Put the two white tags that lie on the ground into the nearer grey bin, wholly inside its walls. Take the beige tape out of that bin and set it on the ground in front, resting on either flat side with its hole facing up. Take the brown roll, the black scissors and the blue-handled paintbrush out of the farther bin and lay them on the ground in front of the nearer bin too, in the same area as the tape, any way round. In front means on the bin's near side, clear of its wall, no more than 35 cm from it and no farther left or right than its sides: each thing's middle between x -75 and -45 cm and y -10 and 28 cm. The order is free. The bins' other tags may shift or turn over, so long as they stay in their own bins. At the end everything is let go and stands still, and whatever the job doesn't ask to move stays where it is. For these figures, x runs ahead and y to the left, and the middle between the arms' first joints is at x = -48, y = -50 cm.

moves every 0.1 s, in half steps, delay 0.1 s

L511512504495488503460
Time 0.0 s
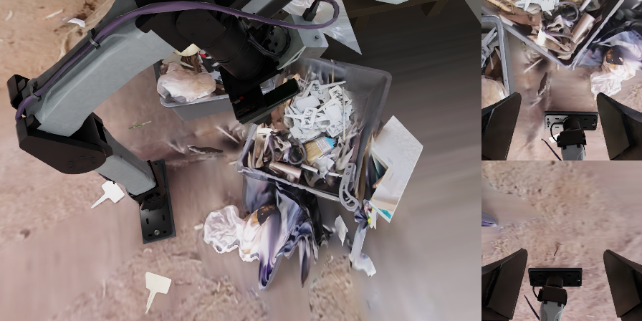C568 R538622193544589510520501402087 L506619328546588512523501403087

L524526505492476506460
L549554511484450510460
L571576515479430513483
L585596516480414511490
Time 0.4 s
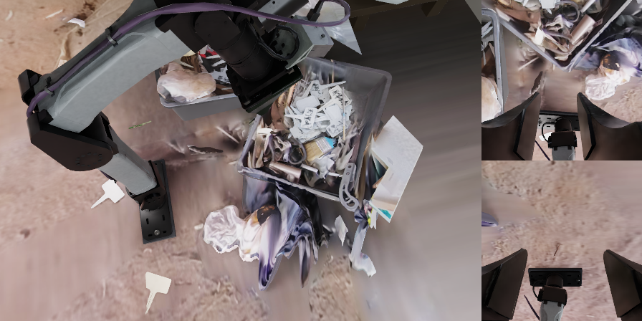C568 R538622193544589510520501402087 L510625328539591513539496408032

L593604518483404509500
L593612516488398505500
L595616517493394502500
L589628517498398499500
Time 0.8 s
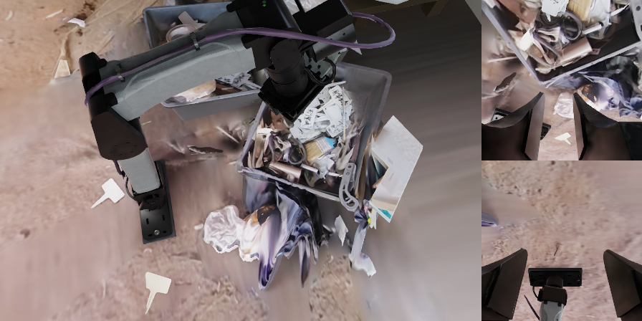C568 R538622193544589510520501402087 L523643330523596518575494435032

L585636516501402496500
L569636513506418495500
L561630512506430494500
L546612512509448492500
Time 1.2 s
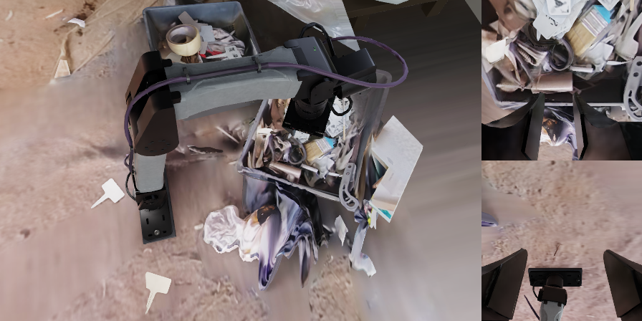C568 R538622193544589510520501402087 L533665330511596525595497470032

L536596511509462492500
L522572509508476494500
L517554507506486495500
L511534505505492497500
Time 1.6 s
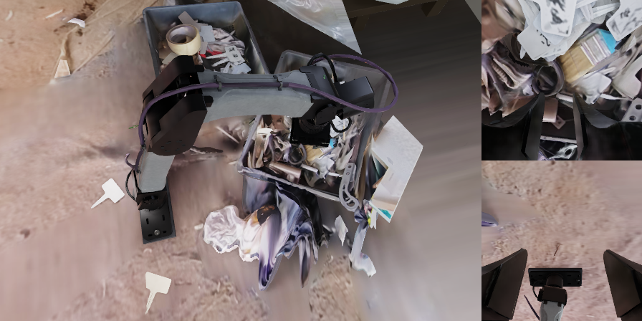C568 R538622193544589510520501402087 L537678331510595528598494484032

L505522504504494499500
L499516502503496503500
L494516500503496505500
L492516500502498507500
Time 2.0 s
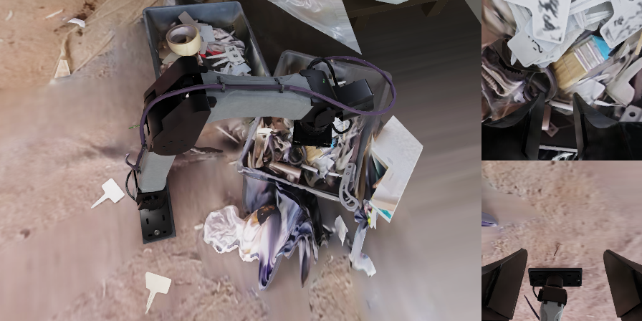C568 R538622193544589510520501402087 L538678331513595529599491485032

L492516500502498507500
L492516500502498507500
L492510498
L494504498
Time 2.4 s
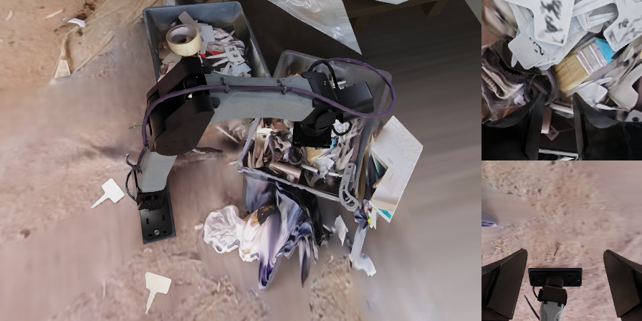C568 R538622193544589510520501402087 L538680331510595530599494486032

L496500499
L496500499
hold
L501504502500498500500
L505506506498494499500
L504512507498490499500
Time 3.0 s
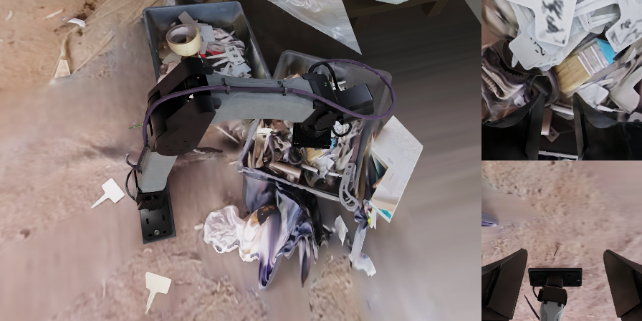C568 R538622193544589510520501402087 L538681332510595531599494487032

L506514508498490499500
L506512508498492499500
L506510506498494499500
L508508507
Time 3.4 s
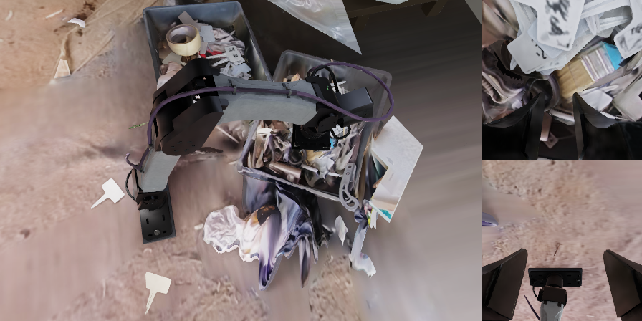C568 R538622193544589510520501402087 L538684331507595530599496490032

L508506507500496500500
L508506507
L510504509500498500500
L510502509
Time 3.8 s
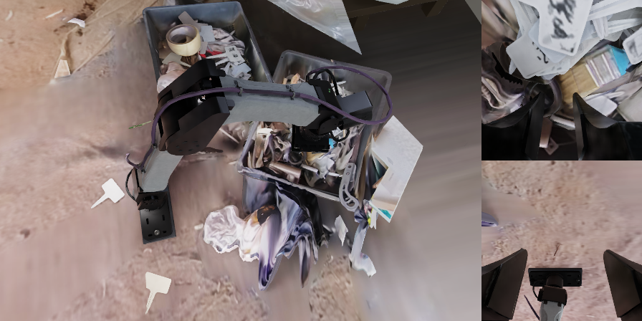C568 R538622193544589510520501402087 L537687331504596529600498491032

L512502510
L514500510499498498500
L514500510
L514502509499500498500
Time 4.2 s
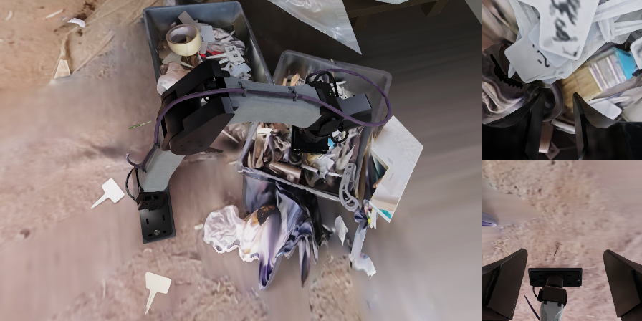C568 R538622193544589510520501402087 L537689331502596529600500491032

L515504507
L515506507500500500500
L500500500
hold
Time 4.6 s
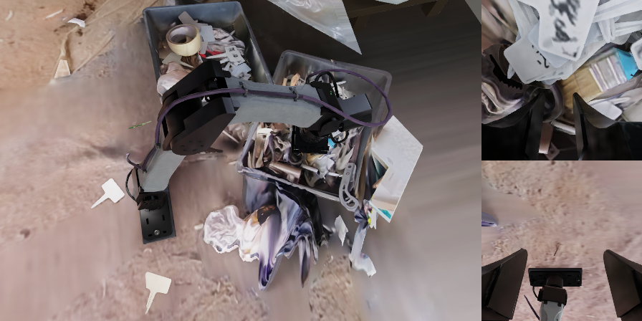C568 R538622193544589510520501402087 L537689331502596529600501491032

hold
hold
L499500502500500500468
L499500502500500500468
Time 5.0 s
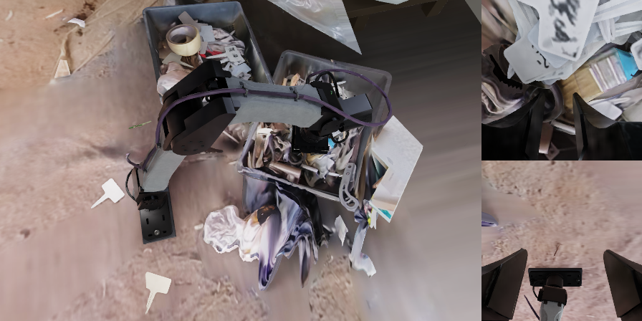C568 R538622193544589510520501402087 L538689331503596529600500492016

L496502501499500502484
L494500500499500502490
L494500500499500502490
L494500500499500502490
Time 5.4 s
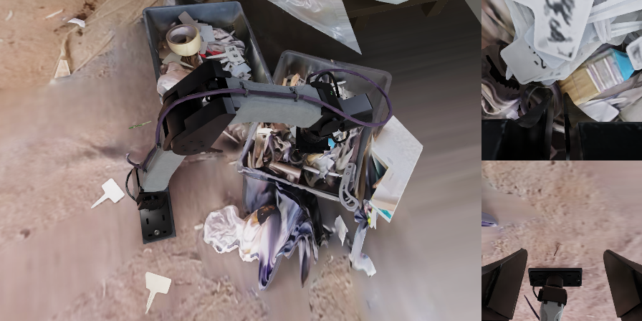C568 R538622193544589510520501402087 L538689331503596529600499492011

L496496499498500501490
L500492500494500500490
L502484499488502498490
L505476497482502497490
L508468494473502494490
L513460491467502492490
L520452483461502490490
L525448472458504487490
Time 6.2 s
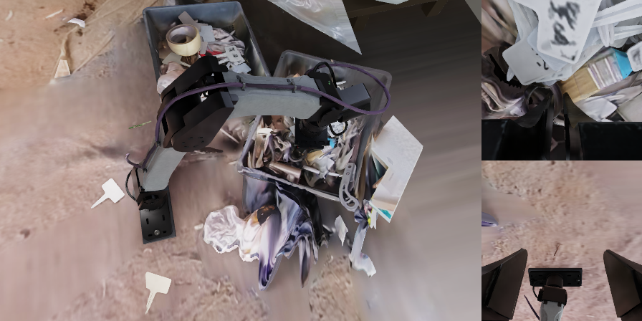C568 R538622193544589510520501402087 L538686332505598518600496494011

L528450456459504490490
L527450446463504491490
L526446441475504492490
L522442442485504495490
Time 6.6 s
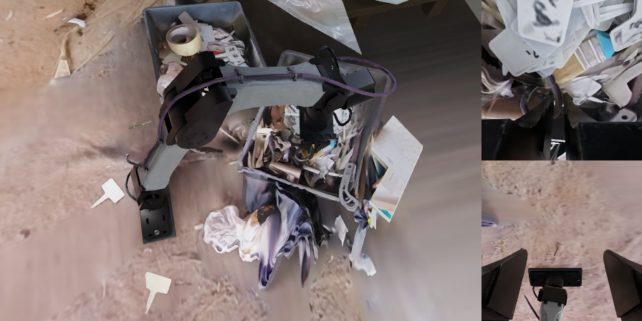C568 R538622193544589510520501402087 L541681328509600505599492494011

L519434445498502499490
L517426451506502500490
L509424463514500502490
L499424477519496506490
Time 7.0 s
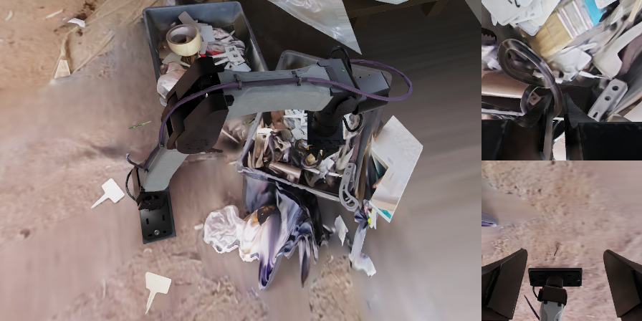C568 R538622193544589510520501402087 L544674321509599506599492491011

L493432489517496505490
L492442493515496505490
L489462496510496503490
L492470498506496502490
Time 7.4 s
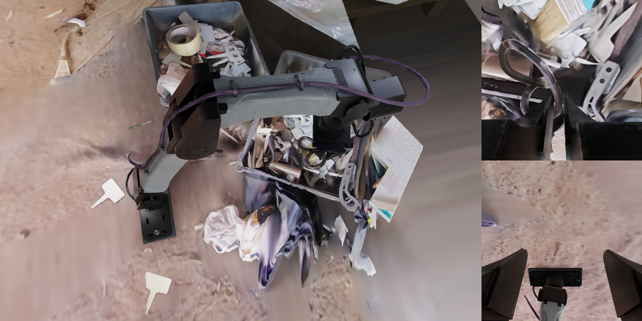C568 R538622193544589510520501402087 L543668319506599514599496491011

L497474497
L501474496
L504474495
L504472495
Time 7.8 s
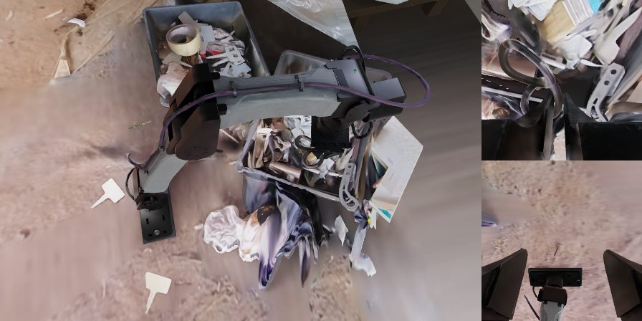C568 R538622193544589510520501402087 L542667320504599516600497492011

L504476495
L504482495
L501490496
L501492498
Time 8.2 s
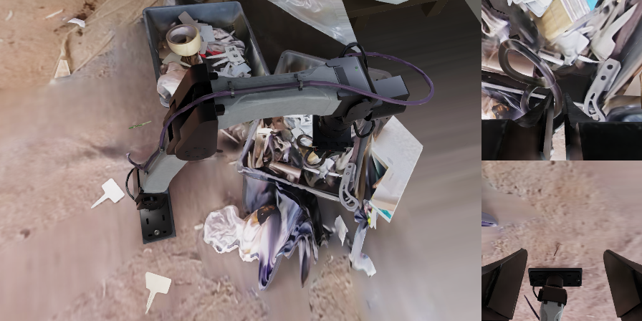C568 R538622193544589510520501402087 L543665319505599516600496492011

L500496500
L502496501
L502496501
L502496501
L502496501
L502496501
L502496501
L502496501
L502496501
L502496501
L500496500
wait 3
L487480517501496498490
L474464532501492496490
L442442560503486497490
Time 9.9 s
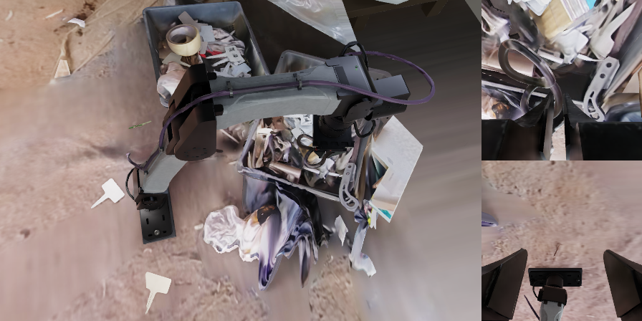C568 R538622193544589510520501402087 L543663320507598516600494493011

L410430588505478497490
L381434602506472502490
L363448600505472506490
L355466590506472508490
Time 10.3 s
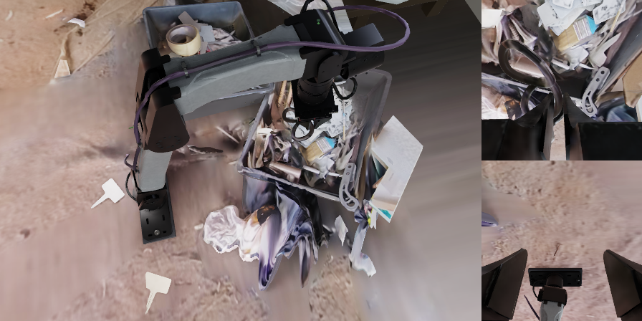C568 R538622193544589510520501402087 L529648335512597521599486509011

L353476583505472510490
L349484577505470510490
L346486572505468510490
L340492564507464512490
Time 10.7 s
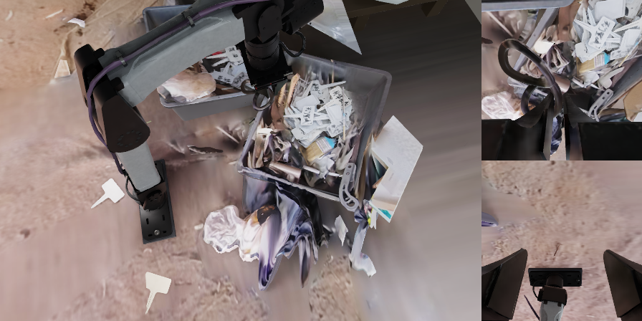C568 R538622193544589510520501402087 L506640348508596527595484528011

L340494558507462512490
L338498551504460514490
L337502548502458515490
L334510543499454518490
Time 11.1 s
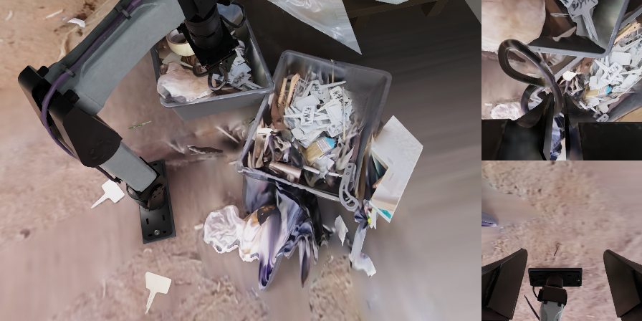C568 R538622193544589510520501402087 L480635358499594533585483551011

L333518539496454520490
L333528535494452521490
L333532533492452520490
L335544527490452520490
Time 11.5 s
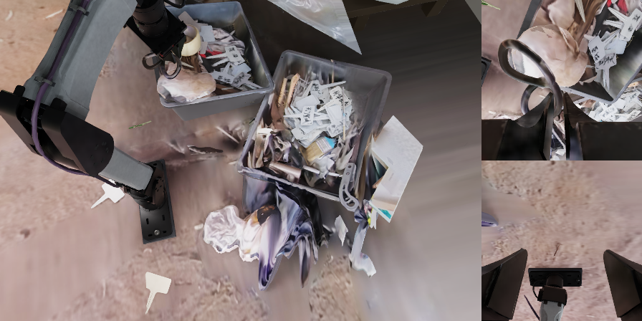C568 R538622193544589510520501402087 L453635364484594531566487574011

L336552525488452517490
L339566520487454515490
L342574525490456514490
L347592522490460514490
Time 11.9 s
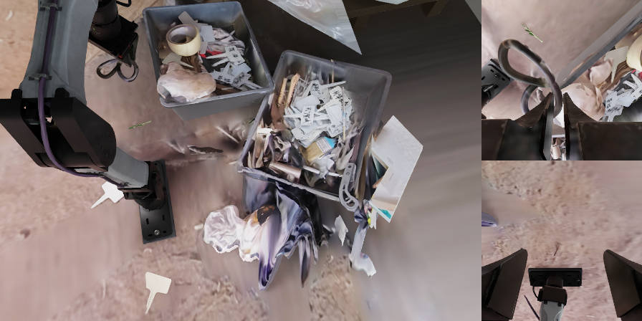C568 R538622193544589510520501402087 L428640363470594518541495591011

L347606520488462511490
L354620512488464511490
L357626509491468510490
L374640503493474508490
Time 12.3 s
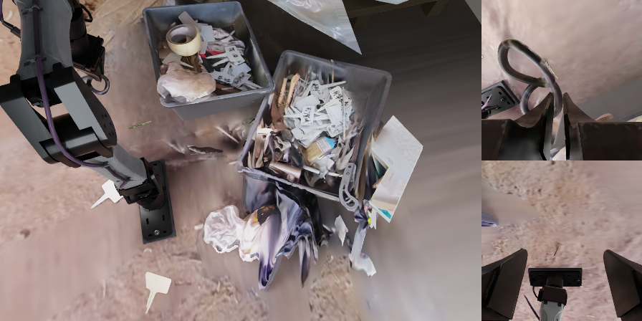C568 R538622193544589510520501402087 L406655362465594504518502598011

L385650500495476509490
L410652502495484509490
L425648506498488508490
L445632510500494508490
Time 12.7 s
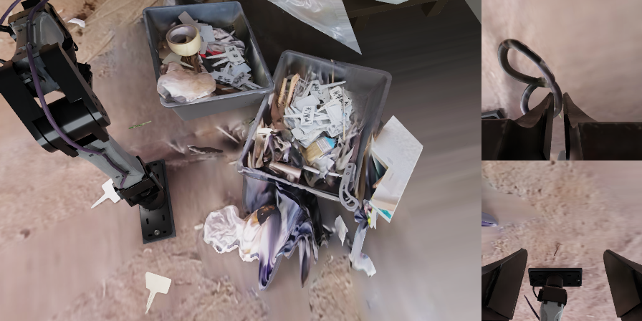C568 R538622193544589510520501402087 L394675359465594495505507600011

L455618511501496509490
L467594511501500509490
L472576508502500507490
L478556504
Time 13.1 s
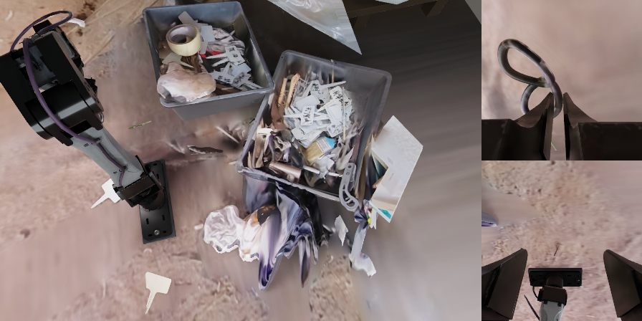C568 R538622193544589510520501402087 L391688360463593497504505600011

L482544497
L488538492495500503514
L491536489493500502514
L491536487492500500512
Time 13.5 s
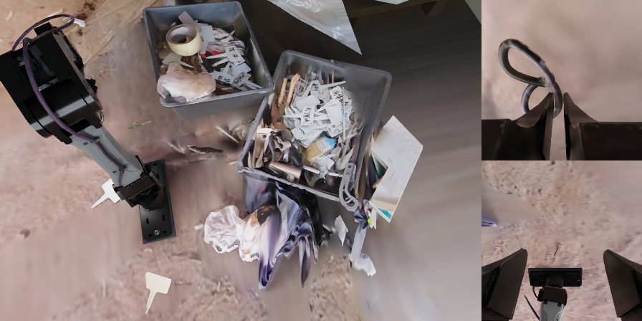C568 R538622193544589510520501402087 L389688362462592499503503600023

L492538485492500500500
L494532486492500500500
L497520491
L497508497
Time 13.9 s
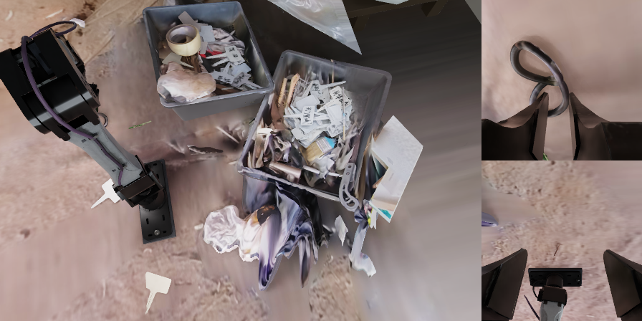C568 R538622193544589510520501402087 L388692360462592496503505600023

L501506496
L504504495
L504502495
hold
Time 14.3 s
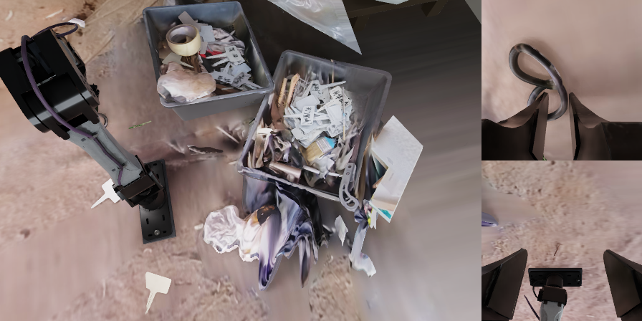C568 R538622193544589510520501402087 L388693360461592496504506600023

hold
L502474499
L502448499
L509398505501506498500
L515348511502510499500
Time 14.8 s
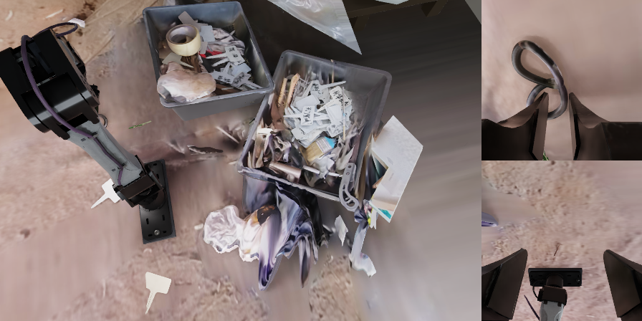C568 R538622193544589510520501402087 L389691359463593494504508600023

L540316521505524497500
L568314519504538493500
L613342514496558486524
L642366508491572481524
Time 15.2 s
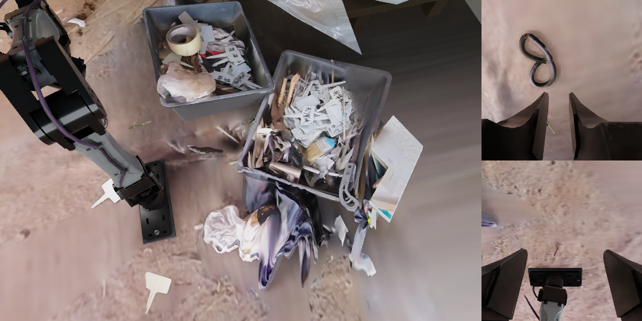C568 R538622193544589510520501402087 L392665366459591504518504598032

L663390502491586476515
L671402496492594477500
L671416487494600477500
L668424482497602476500
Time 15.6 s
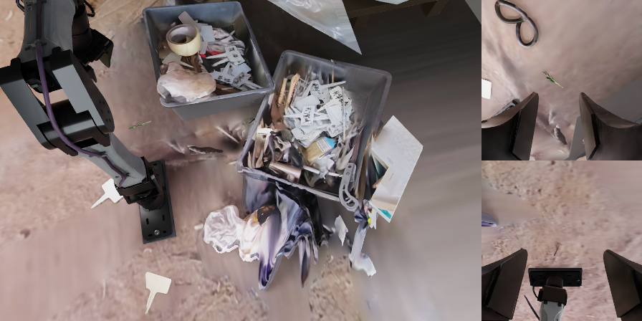C568 R538622193544589510520501402087 L415652370471595515560506580047

L660434476499602477500
L655440472499602477500
L652446467501602477500
L649450464501604477500
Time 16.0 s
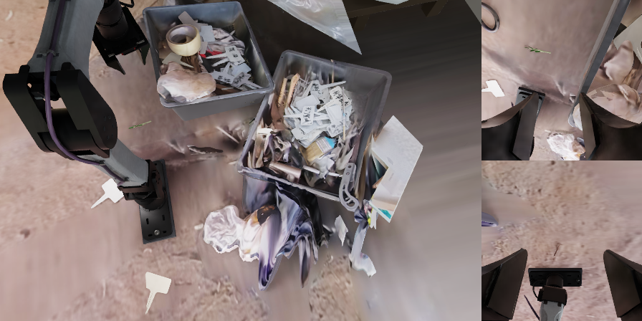C568 R538622193544589510520501402087 L437647369488597521592503540047

L646456459501604477500
L644458454501604477500
L641462449499604475500
L638464444499604475500
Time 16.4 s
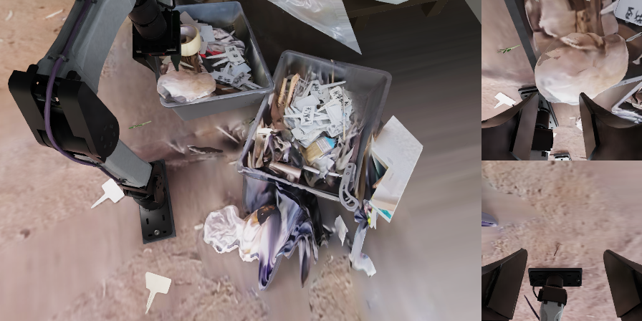C568 R538622193544589510520501402087 L459645365505598520599497488047

L638470438497604474500
L639478434495604475500
L643486431491604476500
L644490427489604476500
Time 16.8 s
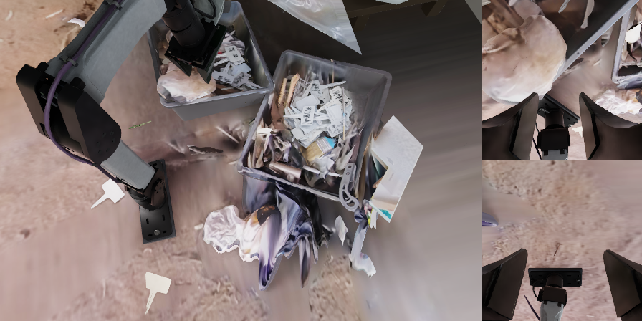C568 R538622193544589510520501402087 L479644357521597511579490440047

L646494419487604475500
L648496412487602475500
L649504401485602474500
L647510394484600476500
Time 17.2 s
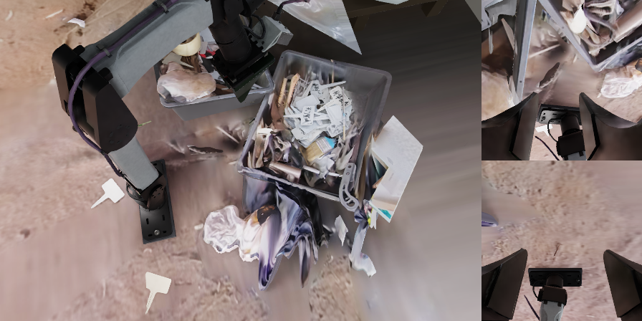C568 R538622193544589510520501402087 L501648347527596492538482409047

L638526390482592476500
L633538388482586476500
L616562395483574474500
L606580405485566474500
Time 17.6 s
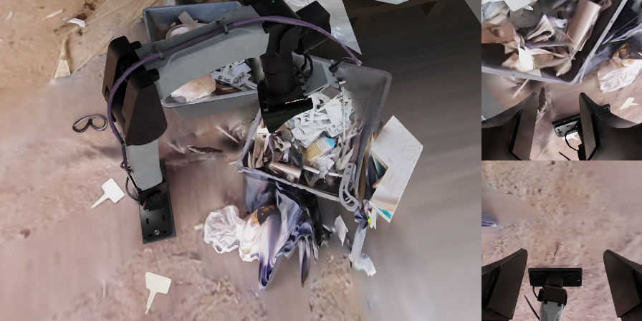C568 R538622193544589510520501402087 L519658331521594473494474404047

L584590425487548475500
L564594440487536479500
L550572461489522482500
L544550474489514480500
